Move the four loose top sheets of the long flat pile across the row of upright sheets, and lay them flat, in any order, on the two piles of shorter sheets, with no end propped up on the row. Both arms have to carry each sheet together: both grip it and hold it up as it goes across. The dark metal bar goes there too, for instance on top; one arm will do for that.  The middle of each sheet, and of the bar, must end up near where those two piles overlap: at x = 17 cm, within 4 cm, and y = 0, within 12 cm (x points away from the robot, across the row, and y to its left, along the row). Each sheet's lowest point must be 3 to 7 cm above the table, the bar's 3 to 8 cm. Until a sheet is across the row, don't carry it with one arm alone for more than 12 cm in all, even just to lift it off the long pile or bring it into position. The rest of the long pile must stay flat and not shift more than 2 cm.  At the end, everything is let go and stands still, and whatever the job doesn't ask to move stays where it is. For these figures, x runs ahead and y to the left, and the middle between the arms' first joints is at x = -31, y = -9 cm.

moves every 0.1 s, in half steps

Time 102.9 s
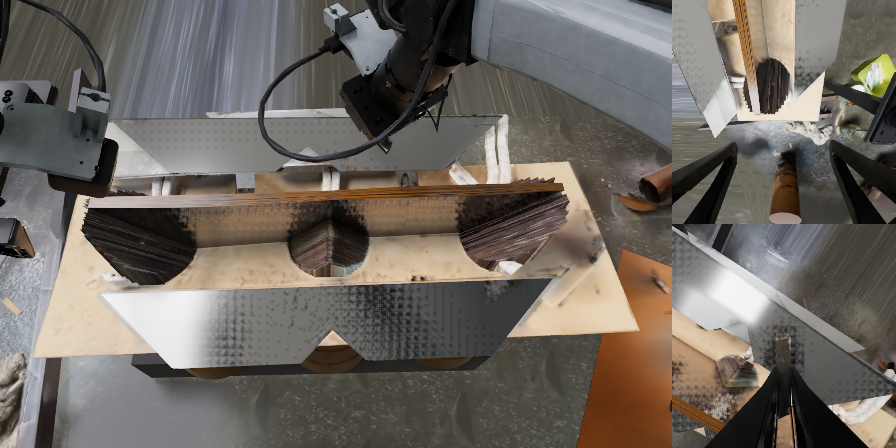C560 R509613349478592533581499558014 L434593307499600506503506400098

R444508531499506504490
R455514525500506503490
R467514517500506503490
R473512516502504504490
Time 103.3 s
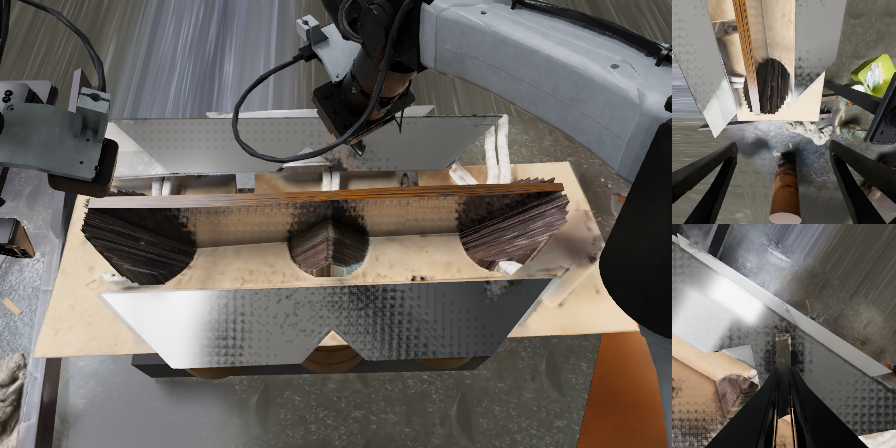C560 R503620352479593531582499558014 L434593307499600506503506400098

R474506518503504505490
R477494517505504507490
R479488519506504508490
R479484519508504509490
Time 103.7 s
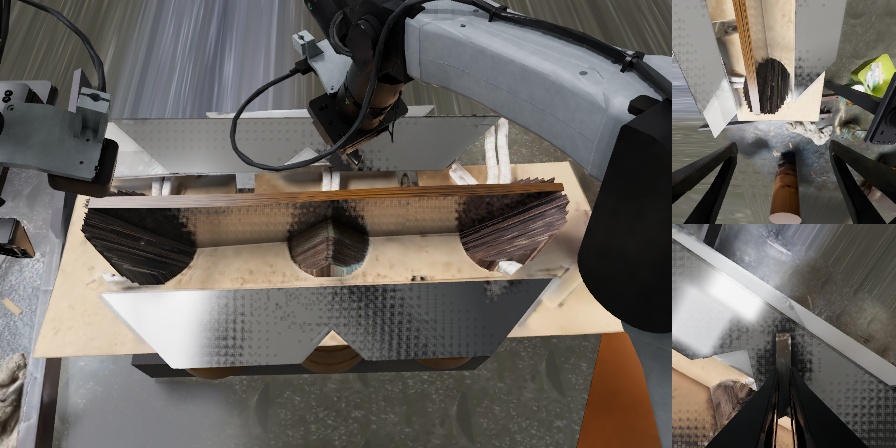C560 R502624352480594529582499557014 L434593307499600506503506400098

R482486518509504508490
R482492518509502508490
R483498517506502508490
R484506513505502507490
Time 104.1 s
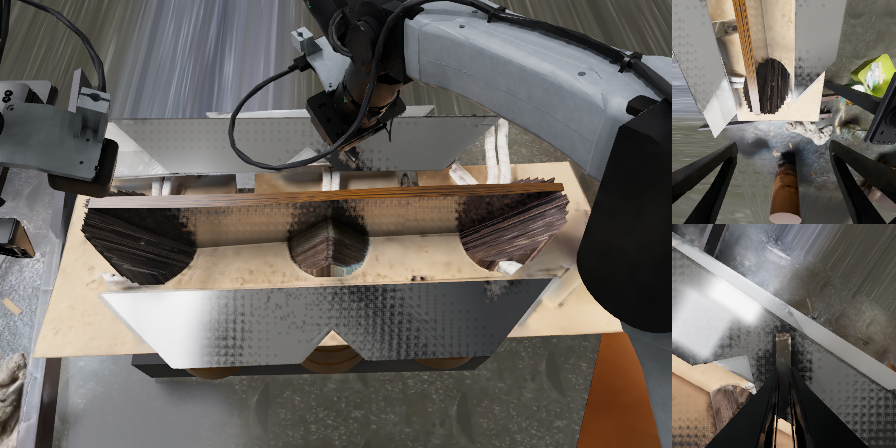C560 R502624353479593531582499557014 L434593307499600506503506400098

R487506510505502507490
R488502508503502505490
R489498507503502505490
R489498504
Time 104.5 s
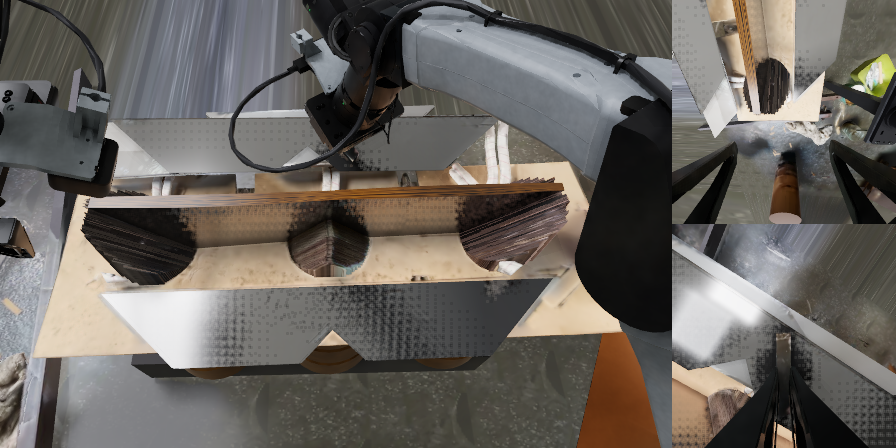C560 R501625354479592532582499557014 L434593307499600506503506400098

R489498504
R490498502
R492498503
R493498502
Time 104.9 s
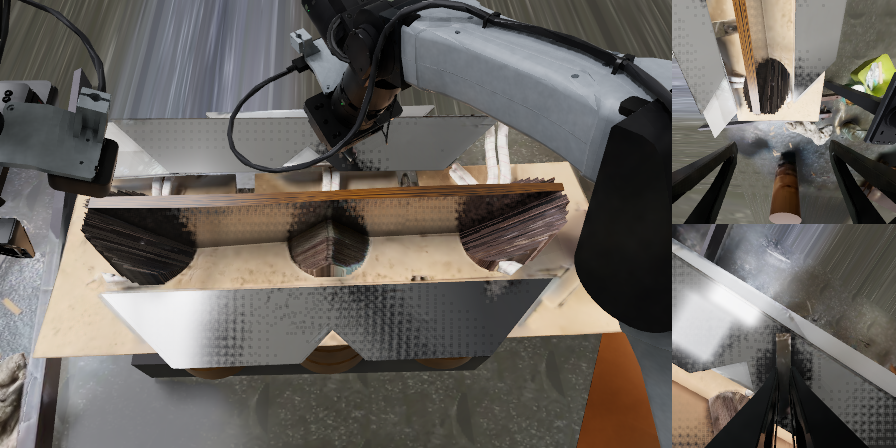C560 R501625354478592533583500556014 L434593307499600506503506400098

R494498500
R496498502
hold
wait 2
R499498502502500501530
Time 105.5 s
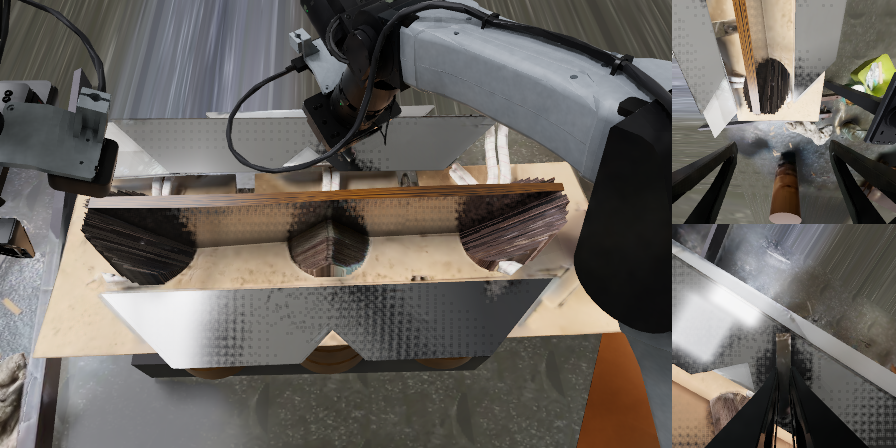C560 R500625354478592533583500556017 L434593307499600506503506400098

R500498503502500501530
R502498501500500500521
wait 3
R504470495
R507442492
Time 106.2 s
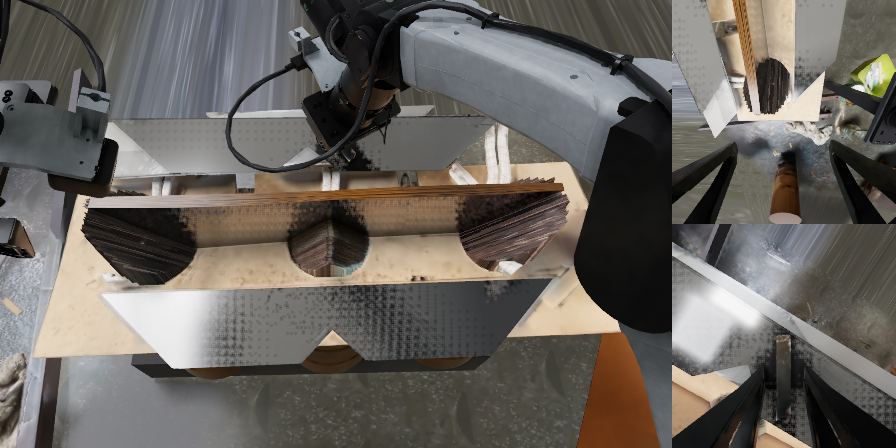C560 R500624354478592533583500556042 L434593307499600506503506400098

R518414473498500499519
R532396454500500500519
R552388424498500499524
R564370407502500501515
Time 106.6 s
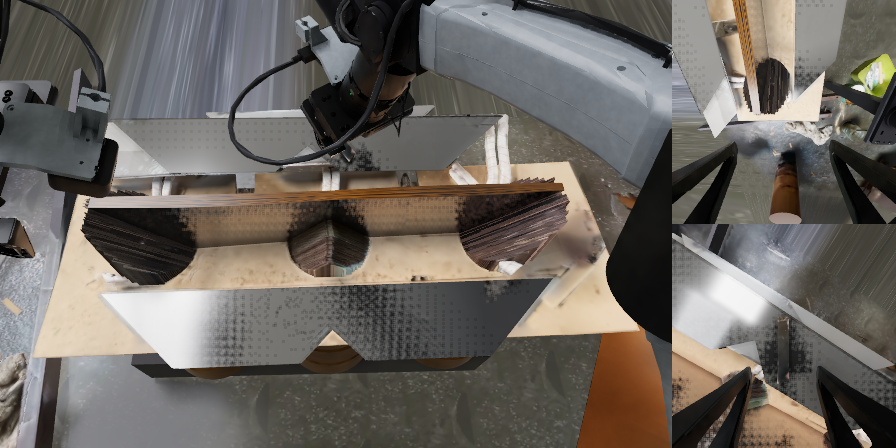C560 R504616348479593531583500556071 L434593307499600506503506400098

R562374409505500504519
R557396418505500504512
R550424427502500501506
R537452445
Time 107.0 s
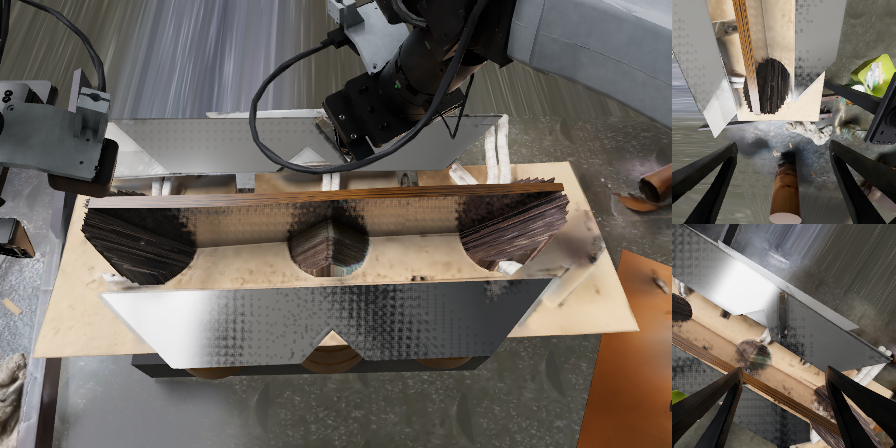C560 R511602337478591534583500556086 L434593307499600506503506400098

R534458451498500499512
R532458454500500500512
R533454452500500500506
R529450457
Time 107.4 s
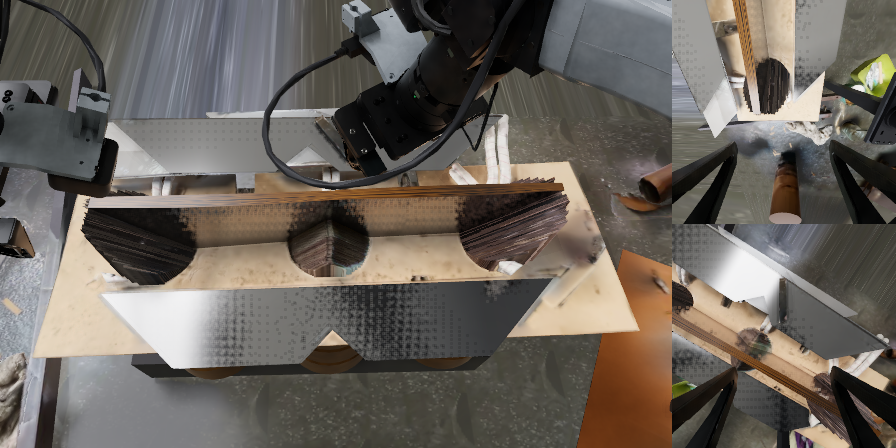C560 R515600332478592532583500556097 L434593307499600506503506400098

R527452462
R524460466
R523464467
R523466467
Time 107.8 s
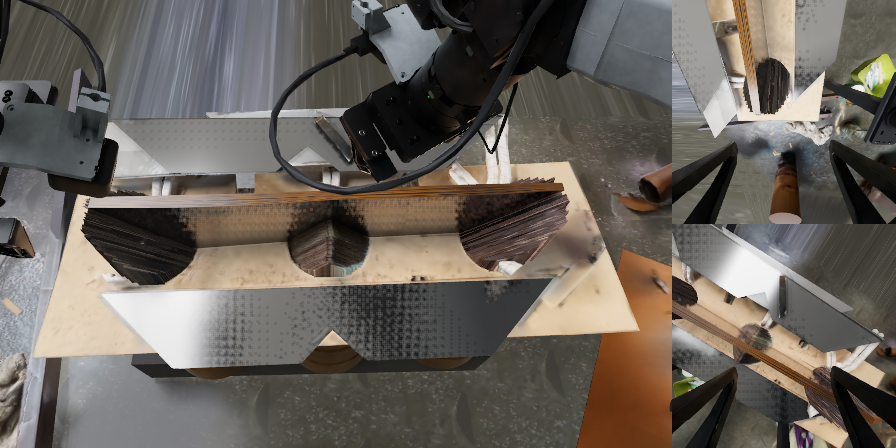C560 R516598330478592533583500556097 L434593307499600506503506400098

R523464467
R523464467
R519466472
R517468477
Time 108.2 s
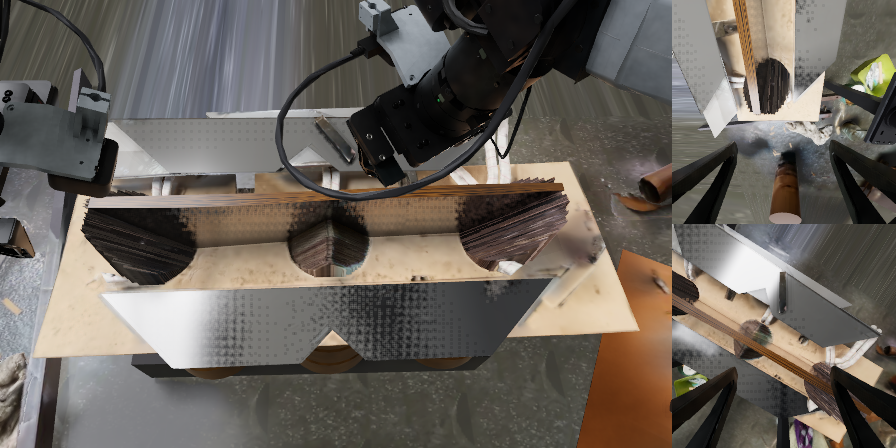C560 R518597328478592533583500556097 L434593307499600506503506400098

R514472480
R514474480
R513472482
R513472482
R510476485
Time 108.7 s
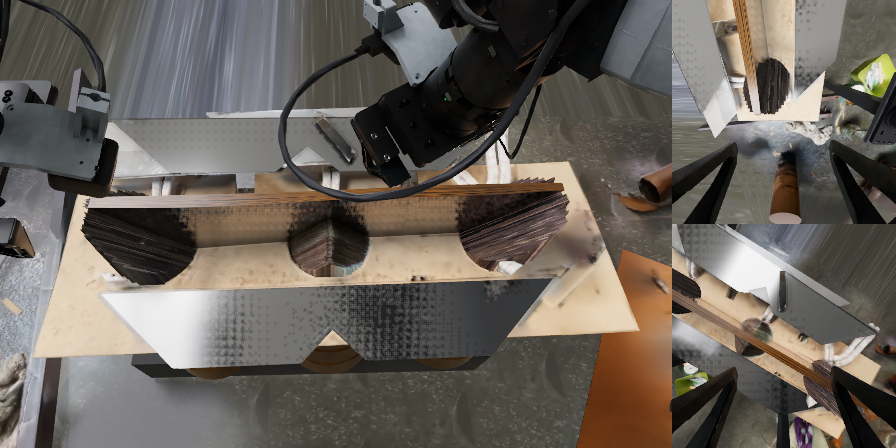C560 R519594326478592533583500556097 L434593307499600506503506400098

R508484491
R504496495
R503506497
R500506500
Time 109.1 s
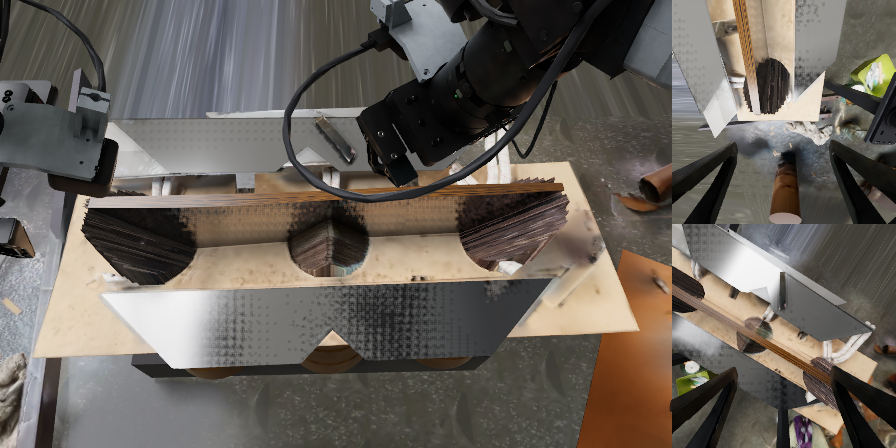C560 R519593325478592533583500556097 L434593307499600506503506400098

R500504500
hold
hold
hold
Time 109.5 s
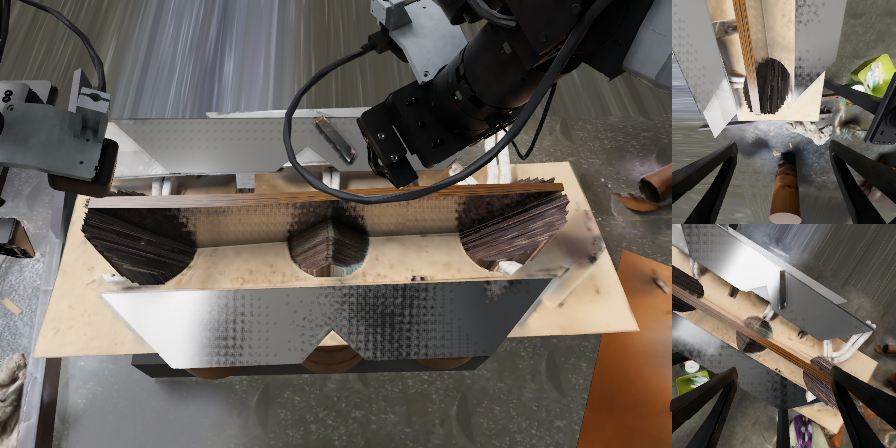C560 R520593325478592533583500556097 L434593307499600506503506400098

hold
hold
hold
hold
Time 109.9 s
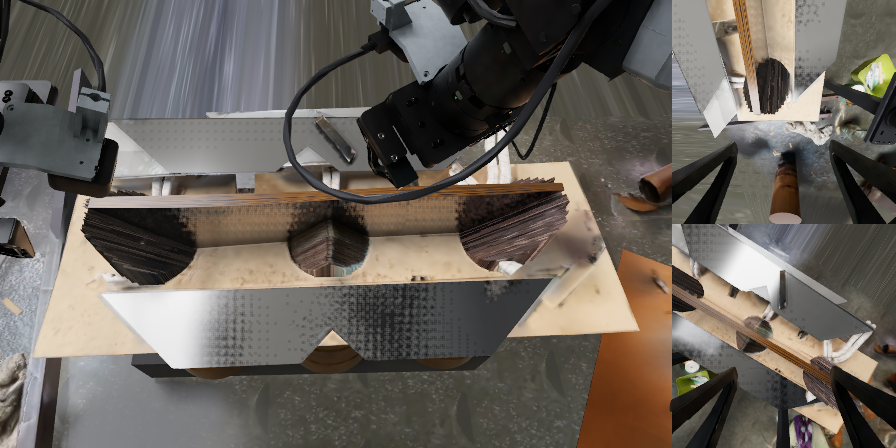C560 R520593325478592533583500556097 L434593307499600506503506400098

hold
hold
hold
hold
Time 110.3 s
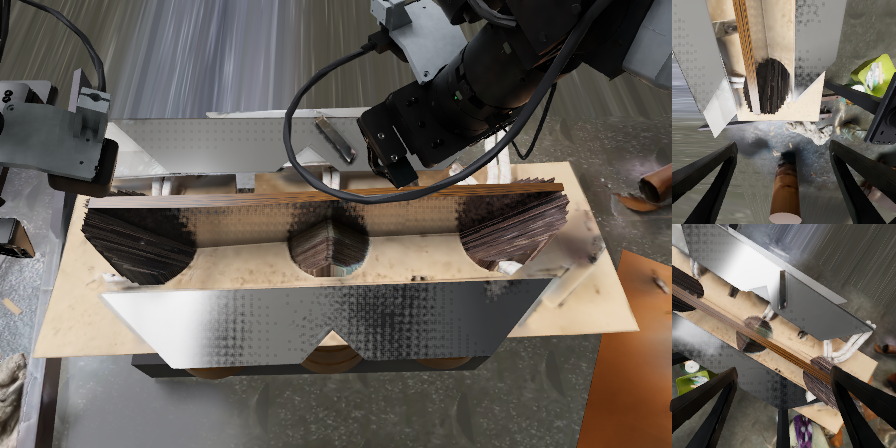C560 R520593325478592533583500556097 L434593307499600506503506400098

done
